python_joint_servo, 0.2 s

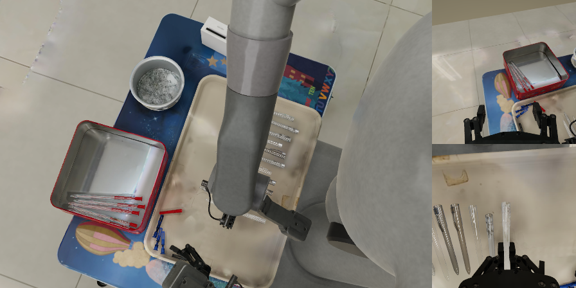R joints 62 -8 -136 -73 -13 9 44, 206 48 24, 0 0 -100, 1 100 0, 7. L joints 58 21 1 -128 -11 12 3, 266 212 233, 82 -14 -55, -18 -98 -2, 70. Camera 182 208 1107, 9 -25 -96, -94 -35 0
right.servo_j([1.075, -0.141, -2.381, -1.282, -0.227, 0.164, 0.763])
right.gripper.move(0.007)
left.servo_j([1.008, 0.360, 0.023, -2.234, -0.200, 0.215, 0.049])
left.gripper.move(0.070)

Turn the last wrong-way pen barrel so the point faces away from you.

right.servo_j([1.035, -0.123, -2.341, -1.259, -0.284, 0.148, 0.790])
right.gripper.move(0.000)
